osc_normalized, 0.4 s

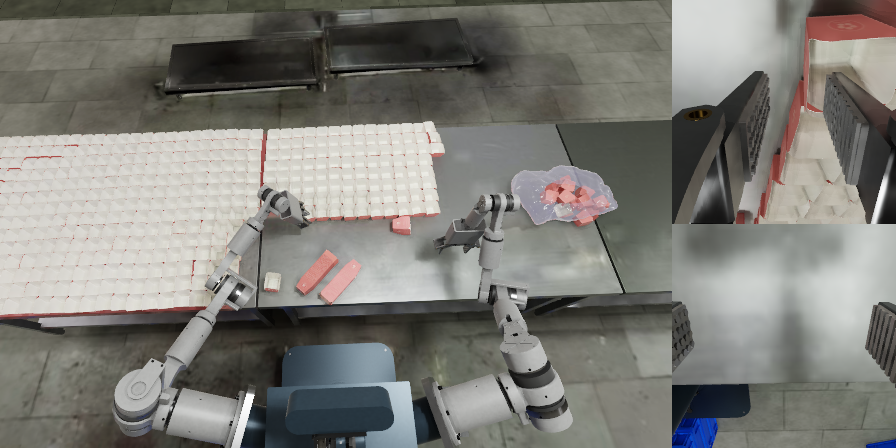R 445 -417 128, -4 -1 -100, -1 -100 1, 81. L 624 96 74, 19 -31 -93, 97 20 13, 29. Camera 27 0 1256, 43 -1 -90, -4 -100 -1

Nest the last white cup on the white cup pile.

[0.000, 0.000, 0.000, 0.000, 0.000, 0.000, -1.00, 0.034, -0.025, -0.104, 0.002, 0.000, 0.011, 0.26]
